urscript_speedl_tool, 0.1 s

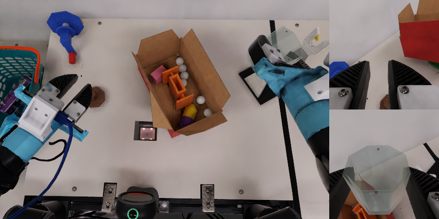R 203 380 219, -5 44 90, 88 44 -17, 66. L -201 496 202, 44 33 83, 77 35 -54, 23. Camera 700, -1 96 27, 100 1 0

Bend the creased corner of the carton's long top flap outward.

speedl(in_tool([0.063, 0.103, 0.028, -0.16, 0.29, -0.27]), a=5) # right
rq_move(188) # right
speedl(in_tool([0.085, -0.027, 0.008, 0.15, 0.06, -0.41]), a=5) # left
rq_move(195) # left
